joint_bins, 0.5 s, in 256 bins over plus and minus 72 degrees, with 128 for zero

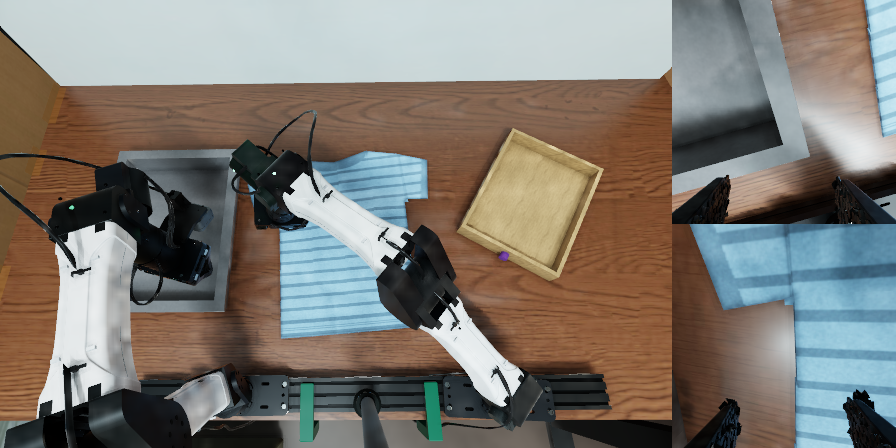R joints 51 146 136 -67 -5 45, 342 179 70, 7 22 -97, 10 -97 -21, 43. L joints 18 81 69 -80 6 34, 217 302 167, 1 -12 -99, -26 -96 11, 44. Camera 64 35 799, 35 3 -94, 1 -100 -3

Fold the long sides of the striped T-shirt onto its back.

128 127 127 129 128 128 127 128 122 125 126 123 131 128
